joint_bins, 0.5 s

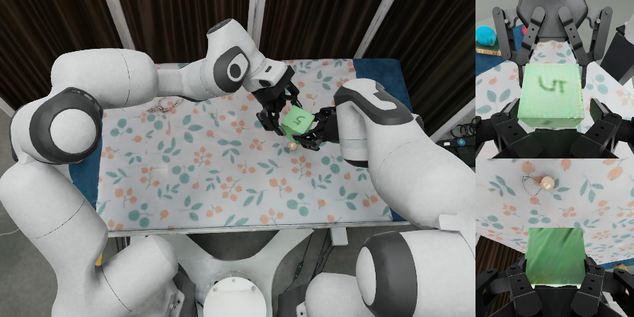R joints -10 -9 14 -151 80 141 11, 467 -131 188, 34 62 -71, -88 48 -1, 59. L joints 42 45 -71 -117 -5 131 53, 480 -96 192, -33 -63 -71, -88 47 -1, 85. Camera -30 22 1121, 38 2 -92, 9 -100 2

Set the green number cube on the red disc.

120 125 117 123 117 118 121 57 137 124 123 133 126 116 129 255
